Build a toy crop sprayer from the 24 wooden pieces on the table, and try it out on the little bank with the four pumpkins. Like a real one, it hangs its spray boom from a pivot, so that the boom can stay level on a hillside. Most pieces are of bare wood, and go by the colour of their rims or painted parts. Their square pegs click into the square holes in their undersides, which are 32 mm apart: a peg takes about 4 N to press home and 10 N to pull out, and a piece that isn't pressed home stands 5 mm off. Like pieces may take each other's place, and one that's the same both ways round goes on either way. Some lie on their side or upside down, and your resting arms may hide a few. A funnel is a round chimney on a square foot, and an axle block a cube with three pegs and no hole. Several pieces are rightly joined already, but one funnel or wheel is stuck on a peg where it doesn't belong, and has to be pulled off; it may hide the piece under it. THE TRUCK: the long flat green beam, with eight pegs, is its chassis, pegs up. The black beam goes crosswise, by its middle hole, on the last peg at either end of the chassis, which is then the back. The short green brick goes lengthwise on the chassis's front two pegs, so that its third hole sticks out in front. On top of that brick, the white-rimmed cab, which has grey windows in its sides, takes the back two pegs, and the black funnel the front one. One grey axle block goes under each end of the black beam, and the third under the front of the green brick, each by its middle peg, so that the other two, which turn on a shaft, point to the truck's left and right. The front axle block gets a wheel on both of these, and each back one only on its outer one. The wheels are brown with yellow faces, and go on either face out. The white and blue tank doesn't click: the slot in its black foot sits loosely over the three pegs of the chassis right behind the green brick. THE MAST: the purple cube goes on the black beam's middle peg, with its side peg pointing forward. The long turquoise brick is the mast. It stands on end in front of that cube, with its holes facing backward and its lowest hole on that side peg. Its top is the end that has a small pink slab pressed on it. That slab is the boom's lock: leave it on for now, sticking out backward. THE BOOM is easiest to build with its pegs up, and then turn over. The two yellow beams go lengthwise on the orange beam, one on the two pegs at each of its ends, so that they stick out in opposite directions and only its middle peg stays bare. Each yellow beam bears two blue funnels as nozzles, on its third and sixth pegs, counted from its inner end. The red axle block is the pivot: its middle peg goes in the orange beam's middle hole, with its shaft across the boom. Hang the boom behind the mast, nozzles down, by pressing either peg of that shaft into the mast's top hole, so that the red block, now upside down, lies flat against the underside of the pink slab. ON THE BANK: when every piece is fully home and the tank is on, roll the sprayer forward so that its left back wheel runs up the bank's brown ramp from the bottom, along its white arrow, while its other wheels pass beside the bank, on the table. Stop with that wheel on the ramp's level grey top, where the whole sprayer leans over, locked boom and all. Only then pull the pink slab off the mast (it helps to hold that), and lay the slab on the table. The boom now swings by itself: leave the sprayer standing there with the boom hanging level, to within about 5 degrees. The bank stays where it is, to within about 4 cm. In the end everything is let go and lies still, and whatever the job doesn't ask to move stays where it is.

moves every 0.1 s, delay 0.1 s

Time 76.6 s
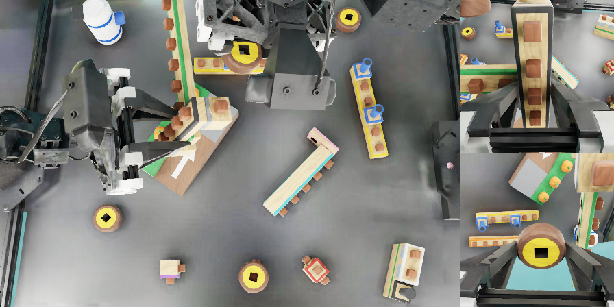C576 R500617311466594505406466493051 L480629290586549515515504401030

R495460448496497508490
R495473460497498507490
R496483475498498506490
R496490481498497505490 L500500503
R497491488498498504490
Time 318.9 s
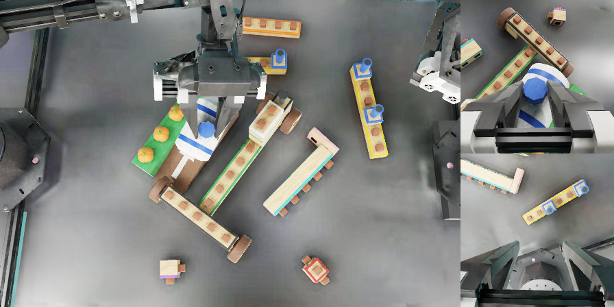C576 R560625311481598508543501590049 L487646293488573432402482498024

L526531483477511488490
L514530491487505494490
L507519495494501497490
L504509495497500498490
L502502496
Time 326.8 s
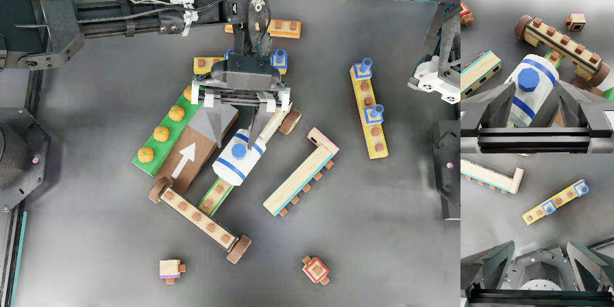C576 R560625311482598508542501591060 L495659296489562422401484501046

R447499498502494503500 L451446514531465524500
R430503491502492503500 L444452515531459522500
R424506488502492503500 L440457515530457519500
R422510480502492504500 L437463515528455514500
R425512476502492504500 L436469515527453511500
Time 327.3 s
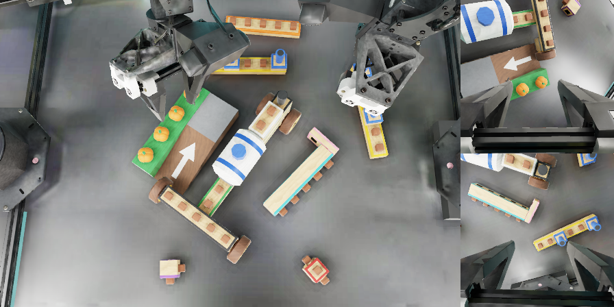C576 R534629308480598507534500594060 L472636303499589454434465434050

R428516470502492505500 L435475518525451506500
R430518466501492505500 L435481519523449502500
R435521461501492505500 L439487520520452498500
R439522457501492505500 L444492520518455495500
R443525452501492505500 L462498515513469496500
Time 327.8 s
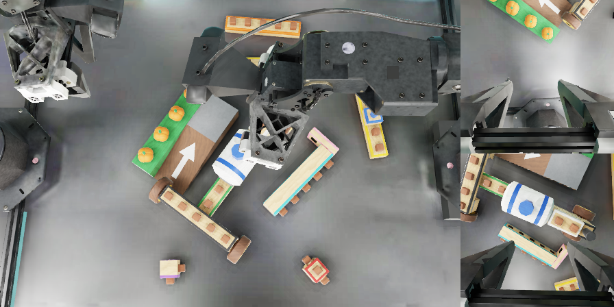C576 R504641294476597506522499598060 L444625310515599492508491401050

R447526450500492506500 L478502511508482497500
R452529446500492505500 L492504506504493499500
R456529444500492506500 L498505504503498501500
R461529442500493506500 L501506503
R465530440499493506500 L502506502
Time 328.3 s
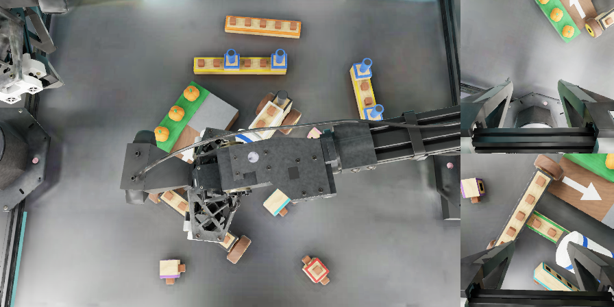C576 R483659272473596504510499599060 L436623312520598505529499404050

R470531440499493506500 L502505502
R473532439499492506500 L502505503
R478530448499493505500 L502505502
R481526458499495505500 L502504501
R485511477499498505500 L501502500
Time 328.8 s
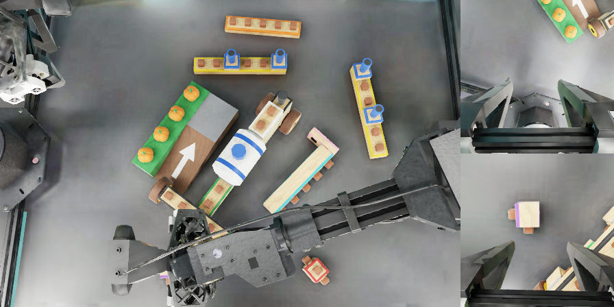C576 R472680247470595500499500600060 L436624313519598506529500404050

R488499490499499505500
R491488497499500504500
R493484499499501504500
R494483500499501504500
R494482500499500504500
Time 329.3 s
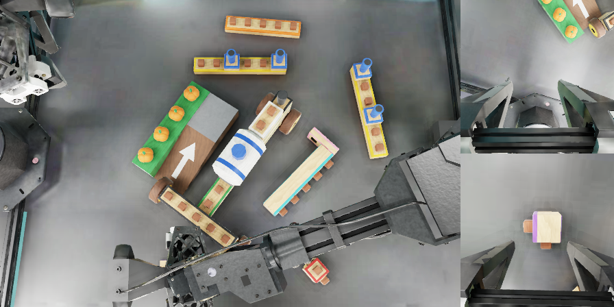C576 R470686243469595500498500600060 L436624313519598506529501404050

R494482500499500504500
R495483500499500503500
R495484500499500503500
R497485500
R497486500
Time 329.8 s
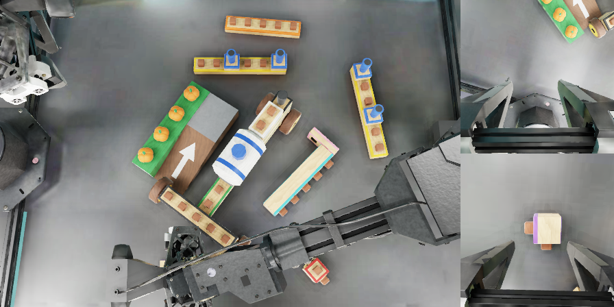C576 R470685242468595499498500600060 L436624313519598506529501404050

R498490500
R499495500
R499497500
hold
hold
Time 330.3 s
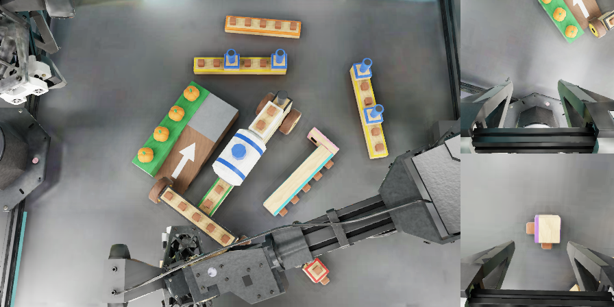C576 R469682242467594499498500600060 L436624313519598506529501404050

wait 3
R499502501
R498505501
R495514501
R492522501
R492532502
R493535503
R496528503
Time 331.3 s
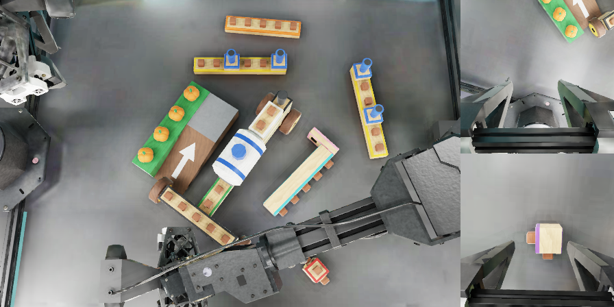C576 R466685242465594498498501600060 L436624313518598506529501404050

R498521502
R499515502
R500513501
R501514503
R502513502
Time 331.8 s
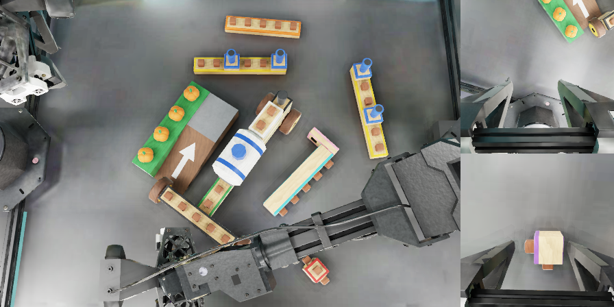C576 R465688242465594498498501600060 L436624313518598506529501404050

R501513502500501499492
R502511502501501499492
R502507502501500499495
R502505501
R502503501
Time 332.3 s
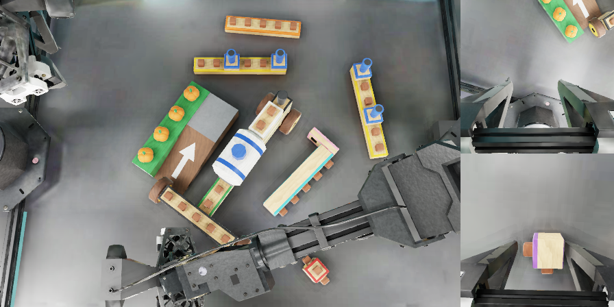C576 R465691242465594499498501600053 L436624313518598506529501404050

R502502500
R502502501500501500460
R501502501500501500460
R499499500500500500460
R501500499500500500460
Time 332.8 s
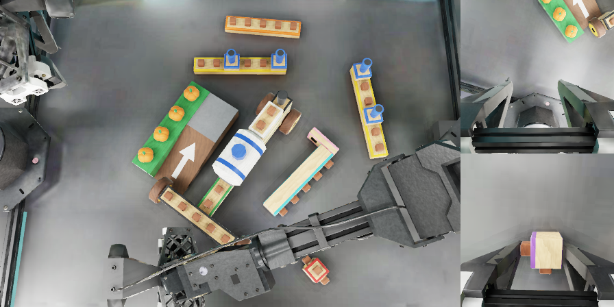C576 R465692242466594499498500600042 L436624313518598506529501404050

R500499500500500500460
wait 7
R500497500 L503500499499503500500
R500494500 L506498498499507500500
R502480503501504501490 L519495494498522500500
R504468506501508501490 L531490491497535500500
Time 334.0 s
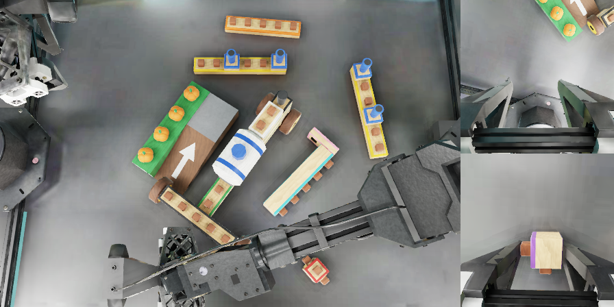C576 R466692243467594500499500600042 L437624312518598504521500402050

R513450517505521504490 L540488487496545499500
R523437526508532506490 L545488485495551497500
R532433534511540511490 L548489484495553494500
R538436539513543514490 L548490483494553492500
R540437542515543521490 L548492483494552489500
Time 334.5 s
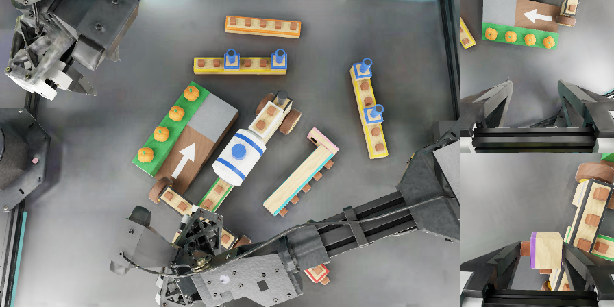C576 R475672255467591526545491589042 L455621308517597484448495415050

R541438545516542524490 L547492482493552486500
R541438545516539530490 L546494482493552483500
R542438545516537534490 L546494482493552481500
R542444540516531537490 L544496482493550479500
R542450537517527537490 L542496483492549477500
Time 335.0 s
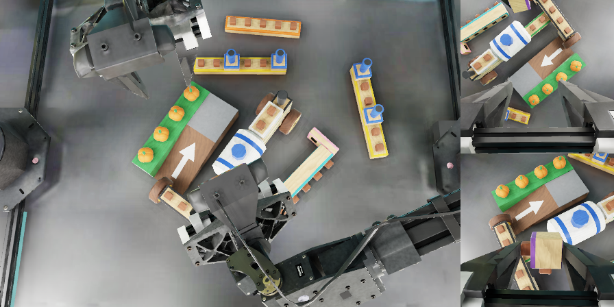C576 R493647276465566567592509539042 L477621303516591461402510481050

R529466523513517527490 L541498482492549474500
R518480512510508516490 L540499482492548472500
R507491504506502507490 L537499483491545470500
R503496500504500503490 L536500482491544468500
R501498497 L528503481492535473500
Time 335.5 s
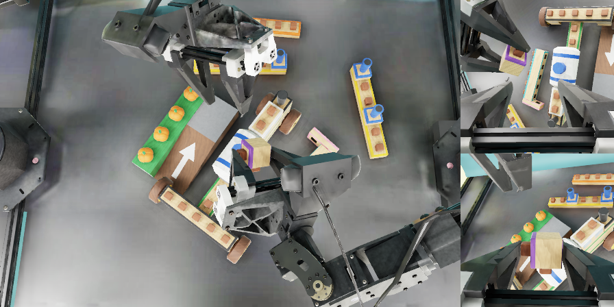C576 R503635286464544583591535521042 L497625298514579440427549548050

R500499497 L522506479493526478500
R500500497 L512501481495515487500
R500500497 L505497485497507493500
R500499497 L500492490499503496500
L499491493499502498500
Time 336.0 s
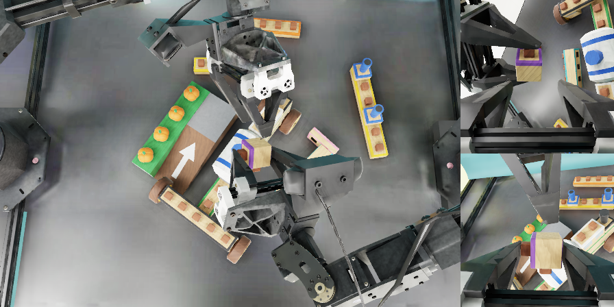C576 R503635285463542583591535522042 L505630293512571431457567561050

L498492494
L497490494
L497489494
L497490494
L498490495
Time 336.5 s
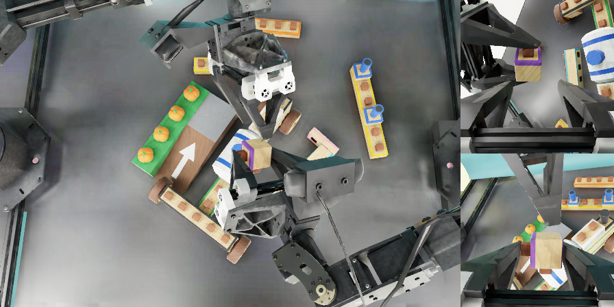C576 R503635285463542583591535522042 L505630292511571430458567561050

L498491496
L498492498
L498493499
L500495500
L500497500
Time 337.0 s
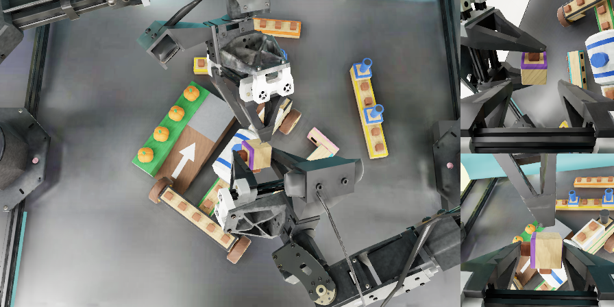C576 R503635285463542583591535522042 L504628291511570430459568561050

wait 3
L500501499
L501503498
L502510492499500499500
L503516484
L502520482
L501518482499501501500
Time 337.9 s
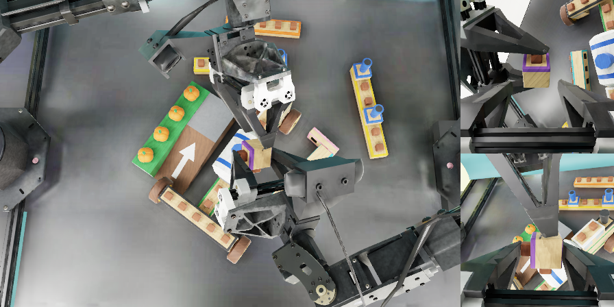C576 R503635285463542583591535522042 L505630288513570430459569560050

L500514488
L500511493
L499507497
L499506499
L498505498
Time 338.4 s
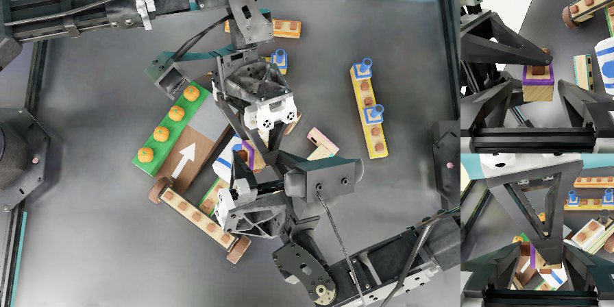C576 R503635285463542583591535522042 L506634284513570429459569560050

L498505498
L498505498499501501491
L499504499500501501491
L499503499500501501494
L499503500
L500503500
